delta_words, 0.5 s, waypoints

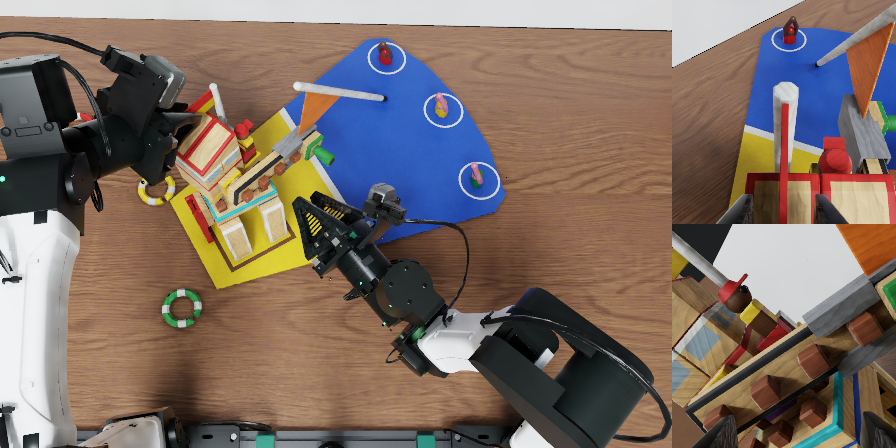R -14 706 298, -65 -9 76, 48 72 50, 45. L -160 593 361, 56 53 64, 76 -2 -65, 21. Camera 893, 3 93 36, 100 -3 0

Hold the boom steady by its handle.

R tipaway 0 open 1 L up 8 tipaway 2 open 1
